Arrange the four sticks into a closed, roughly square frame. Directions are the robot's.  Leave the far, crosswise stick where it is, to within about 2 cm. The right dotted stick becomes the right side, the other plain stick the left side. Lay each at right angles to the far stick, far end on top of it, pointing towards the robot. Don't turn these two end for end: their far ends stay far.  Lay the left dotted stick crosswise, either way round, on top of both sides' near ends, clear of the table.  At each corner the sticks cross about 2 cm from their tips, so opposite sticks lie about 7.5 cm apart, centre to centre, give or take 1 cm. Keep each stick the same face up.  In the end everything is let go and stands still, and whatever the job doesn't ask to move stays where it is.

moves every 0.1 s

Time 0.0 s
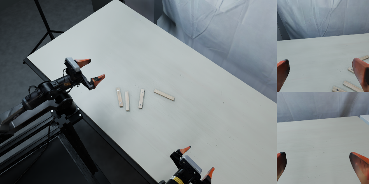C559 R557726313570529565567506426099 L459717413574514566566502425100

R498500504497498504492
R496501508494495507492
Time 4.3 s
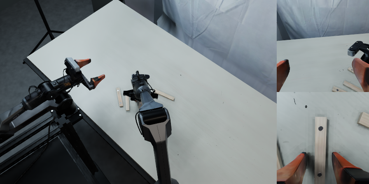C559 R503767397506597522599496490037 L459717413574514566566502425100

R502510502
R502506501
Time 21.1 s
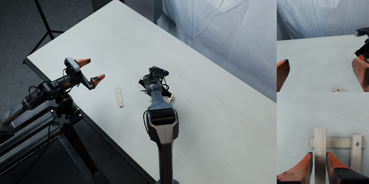C559 R521760404518593532589498454018 L458717414573514567568503426100

R494519501497501500490 L478500521500482499500
R495517500497501500490 L470500528499476499500
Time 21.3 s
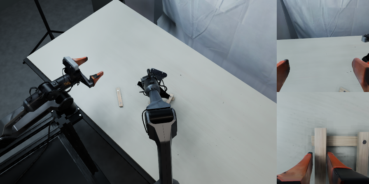C559 R520764404519594529589497454018 L454717418565514575575503434100

R498511500 L459500531499470499500
R500507501498501500490 L452500531499467499500
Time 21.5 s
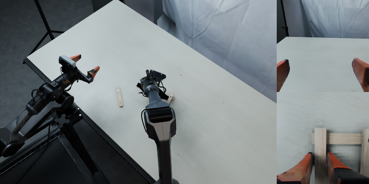C559 R519766403519594528589496454018 L447717425551514585586502449100

R501502502 L451501525499468499500
R501502501 L453500520499470499500
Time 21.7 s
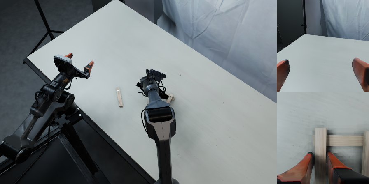C559 R519766404519594529589497454018 L437717430533514593594502466100

R501502499499500500516 L463501513499477499500
R502502498499501500516 L472500508500483499500
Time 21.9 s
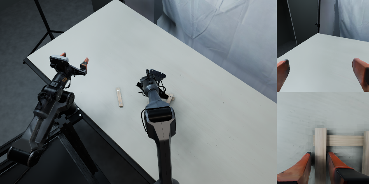C559 R519766404519594529589496454027 L431717432520514597598501480100

R501502498499501500511 L485500504500491500500
R501501498 L494500501500496500500
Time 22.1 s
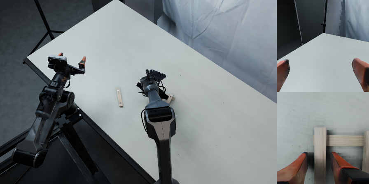C559 R519767404519594528589496454032 L428717433515514598599501484100

R501490499
R500480499499500499500
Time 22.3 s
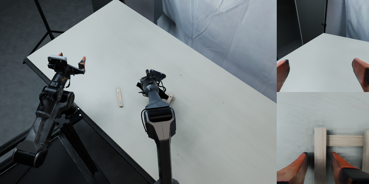C559 R519766404519594528588496453032 L428717433515514598599501485100

R482468497498492499500
R464459496497484500500
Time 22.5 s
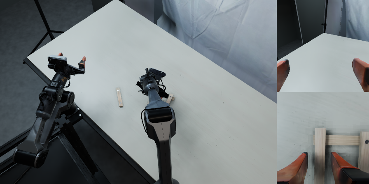C559 R518762404519594528590494457032 L428717433515514598599501485100

R443461493496474501507
R430467489495469502507
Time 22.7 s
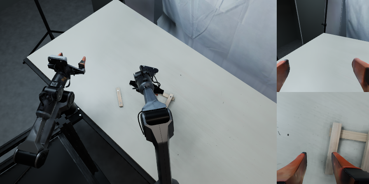C559 R508757403515595528595494471037 L428717433515514598599501485100

R425477485495466502507
R424482482495465502505
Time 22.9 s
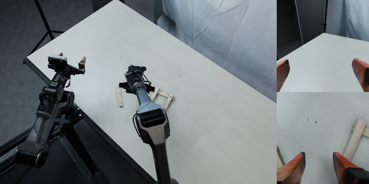C559 R496754400508596527599494490042 L428717433515514598599501485100

R431491482495467502505
R436497484496470502500
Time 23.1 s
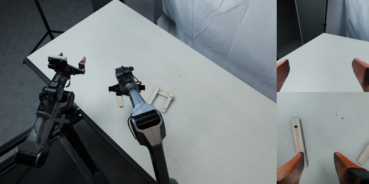C559 R484753397502596526599495510045 L428717433515514598599501485100

R458507493497481501500
R478517500498490501500
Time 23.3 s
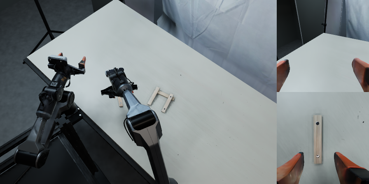C559 R477754396499597525598496521045 L428717433515514598599501485100

R494513502498497501500
R499506503
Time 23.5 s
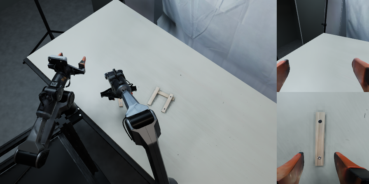C559 R477757395499597523597496522045 L428717433515514598599501485100

R499498504
R499495504
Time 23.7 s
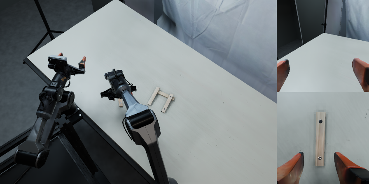C559 R477758396499597523597496523045 L428717433515514598599501485100

R499496504
R499496504
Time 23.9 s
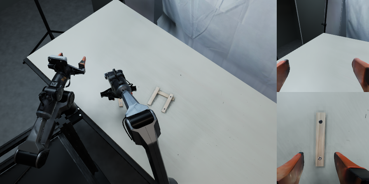C559 R477757396499597523597496523045 L428717433515514598599501485100

R499496503
R500497503
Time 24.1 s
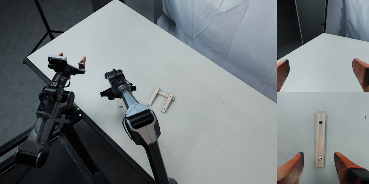C559 R477757396499597523597496523045 L428717433515514598599501485100

R500497503
R500497502
R500497502
R500497503
R500497503
R500497502
R500497502
R500497503
R500497503
R500505507
R500512511500501501500
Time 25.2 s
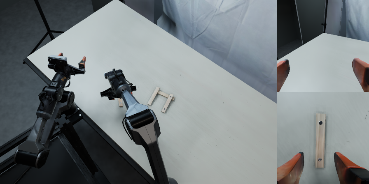C559 R477759396499597523597496523045 L428717433515514598599501485100

R500520512500501501494
R500524511500501501494
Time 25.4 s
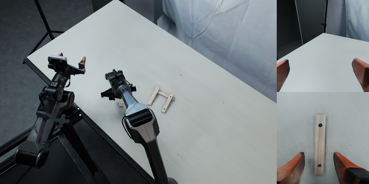C559 R477763398499597522597496522041 L428717433515514598599501485100

R500521508500501501493
R500516507
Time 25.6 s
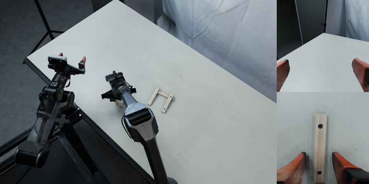C559 R477767398500598521597495522037 L428717433515514598599501485100

R500509506
R500506505
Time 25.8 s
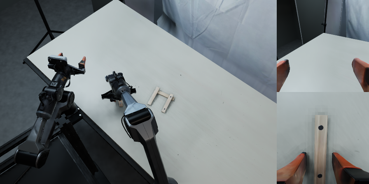C559 R476768399499597522597496523036 L428717433515514598599501485100

R501506504
R501505502
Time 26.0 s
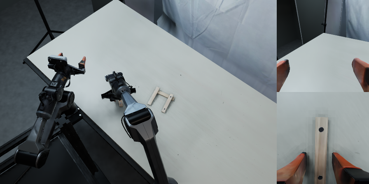C559 R476768399499597523597496523036 L428717433515514598599501485100

R502505501500501501471
R502506501500501501471
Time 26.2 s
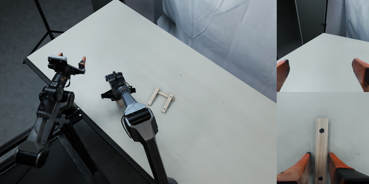C559 R476768400498597524597496523020 L428717433515514598599501485100

R502506500499501501486
R503506499499501500490
